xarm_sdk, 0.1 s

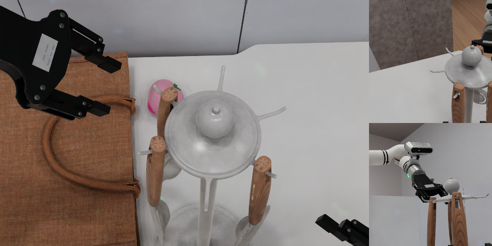R 222 -65 315, 64 75 18, 76 -64 -1, 41. L 365 133 397, -9 -75 -66, -96 24 -13, 41. Camera 112 71 774, 48 -3 -88, -7 -100 0
right.set_servo_cartesian([222.3, -65.2, 315.1, -3.4, -79.7, -126.8])
right.set_gripper_position(556)
left.set_servo_cartesian([364.5, 132.8, 397.4, -168.4, -47.8, -112.5])
left.set_gripper_position(565)

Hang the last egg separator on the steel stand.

finish()
